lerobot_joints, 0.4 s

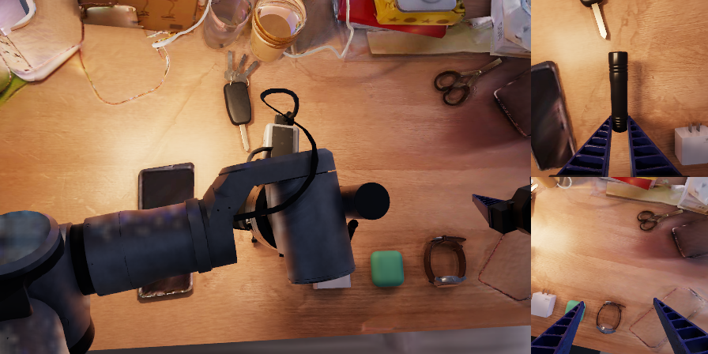R joints -39 -98 55 -144 -51 53 -30, 294 -272 187, 41 11 -91, 26 -97 0, 89. L joints -47 27 -63 -107 36 93 18, 286 34 55, 18 -2 -98, -13 -99 0, 20. Camera 173 187 871, 19 -19 -96, -4 -98 19
{"right_j1.pos": -39.1, "right_j2.pos": -98.2, "right_j3.pos": 54.6, "right_j4.pos": -143.9, "right_j5.pos": -51.5, "right_j6.pos": 53.3, "right_j7.pos": -30.4, "right_grip.pos": 86, "left_j1.pos": -46.8, "left_j2.pos": 27.1, "left_j3.pos": -62.8, "left_j4.pos": -106.8, "left_j5.pos": 35.9, "left_j6.pos": 93.0, "left_j7.pos": 18.4, "left_grip.pos": 20}

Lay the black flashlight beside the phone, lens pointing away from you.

{"right_j1.pos": -39.1, "right_j2.pos": -98.2, "right_j3.pos": 54.6, "right_j4.pos": -143.9, "right_j5.pos": -51.5, "right_j6.pos": 53.3, "right_j7.pos": -30.4, "right_grip.pos": 87, "left_j1.pos": -37.0, "left_j2.pos": 33.1, "left_j3.pos": -70.2, "left_j4.pos": -124.7, "left_j5.pos": 27.0, "left_j6.pos": 98.7, "left_j7.pos": 1.9, "left_grip.pos": 0}
